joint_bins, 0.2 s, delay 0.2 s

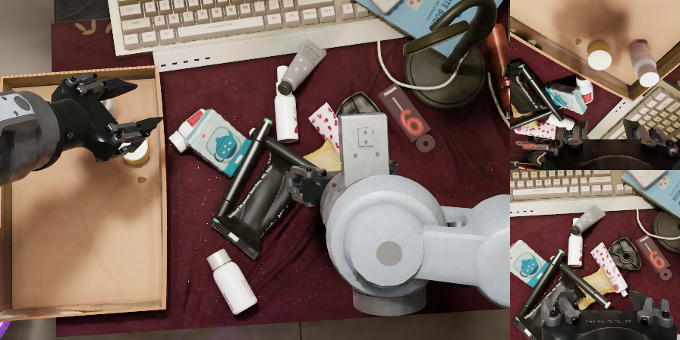R joints -2 50 -63 119 131 -8 79, 407 -94 105, 36 0 -93, 0 -100 0, 73. L joints -23 -31 93 -106 101 -24 -1, 490 120 120, 34 -47 -81, 81 58 0, 48. Camera 249 7 1000, 18 -1 -98, -6 -100 0

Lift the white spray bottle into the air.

135 137 114 110 133 129 112 183 136 121 130 137 130 133 130 121
